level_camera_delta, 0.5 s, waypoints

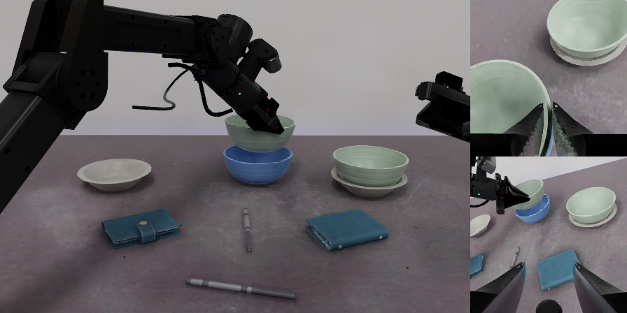R 237 146 554, -30 38 87, 92 34 17, 44. L 74 229 850, 62 67 40, 37 20 -91, 7. Camera 353, 0 32 95, 100 0 0

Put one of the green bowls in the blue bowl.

R453541486493464475487 L499536505501499499493
